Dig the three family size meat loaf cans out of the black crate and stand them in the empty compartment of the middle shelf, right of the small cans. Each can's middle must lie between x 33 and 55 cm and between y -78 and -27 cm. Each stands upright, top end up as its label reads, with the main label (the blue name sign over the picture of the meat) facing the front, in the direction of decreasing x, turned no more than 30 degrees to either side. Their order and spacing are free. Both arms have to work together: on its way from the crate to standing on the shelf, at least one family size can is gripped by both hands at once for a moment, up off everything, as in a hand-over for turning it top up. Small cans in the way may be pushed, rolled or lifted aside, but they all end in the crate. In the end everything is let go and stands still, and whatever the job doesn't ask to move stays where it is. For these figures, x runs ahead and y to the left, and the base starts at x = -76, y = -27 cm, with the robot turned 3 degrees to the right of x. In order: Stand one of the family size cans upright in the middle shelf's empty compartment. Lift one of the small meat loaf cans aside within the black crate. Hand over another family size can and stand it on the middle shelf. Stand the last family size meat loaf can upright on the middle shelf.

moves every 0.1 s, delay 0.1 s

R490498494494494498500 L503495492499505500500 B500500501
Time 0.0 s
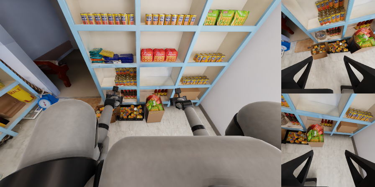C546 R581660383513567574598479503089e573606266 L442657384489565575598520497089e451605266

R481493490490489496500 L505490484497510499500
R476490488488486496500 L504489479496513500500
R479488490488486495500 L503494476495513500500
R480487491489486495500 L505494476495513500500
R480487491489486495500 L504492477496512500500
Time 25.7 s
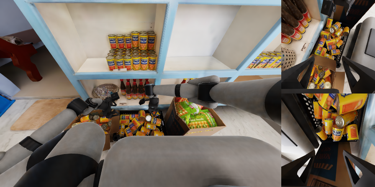C546 R530651344517594472524524594078e564556306 L462629336556579526541500409079e413575239

R498521500e500522502 L503523499e496525502
R498522500e500522502 L503525497e497524502
R498521499e500521502 L502520499e496523501
R499521500e500521502 L500519501e496524502
R500521500e500521502 L502523499e497524502
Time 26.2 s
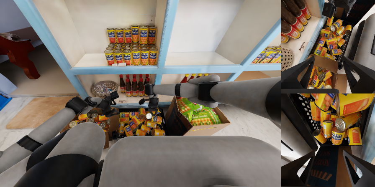C545 R531648345517594471523524594078e566553307 L464626337556579526542500409079e414572240

R499520500e500520502 L502520500e496523502
R498522500e500522502 L500520502e495525502
R499522501e500522502 L501523500e496525502
R498522500e500522501 L502523498e497524501
R498515499e500515501 L501513500e497516501
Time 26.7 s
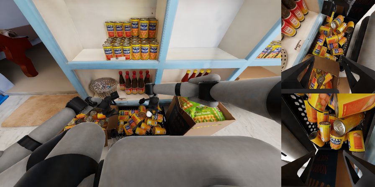C546 R531649343517594471524524594078e566554305 L464628335556579525541500409079e414573238

R498509500e500510502 L500507501e496512502
R499505500e500505502 L501505500e496507502
R498503500e500504502 L501503500e496506502
R498503500e500504502 L501503500e496507502
R498504500e500504502 L500503501e496507502
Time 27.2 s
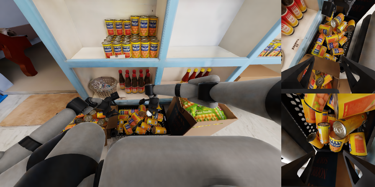C546 R530651346517594472524524594078e565556308 L463630338556579525541500409079e414575241

R498503500e500504503 L501503500e495507502
R498503500e500504503 L501503500e495507503
R499504501e500505502 L501506500e496508502
R499505501e499505501 L502507498e497507501
R499504500e499504501 L501503500e497506501
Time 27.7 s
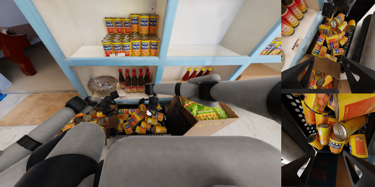C546 R530649344517594471524525594078e566554306 L464627337556579525541500409079e414573240

R500504500e500504501 L501503500e497506501
R500504501e500504502 L501504499e497506501
R500504501e500504502 L501503500e496506502
R499503501e500504502 L501504500e496507502
R498503500e500504502 L500503500e496507502
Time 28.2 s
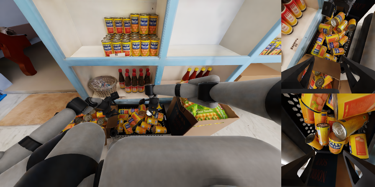C546 R531650345517594472524524594078e566555306 L464629337556579525541500409079e414574240

R498502499e500503503 Le495506502
R498501499e500502503 Le495505503
R498502502e499502502 L502504499e496505503
R501502502e499502501 L504505497e498504501
Re500500501 L503502498e498502501
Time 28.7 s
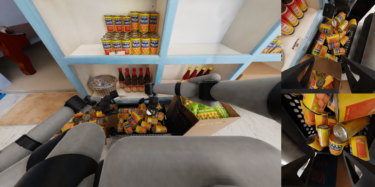C546 R529648341517594471523525594078e565553304 L462625334556579526542500409079e413572236

hold
hold
hold
hold
R499502502500499499495
R499504505499499499495
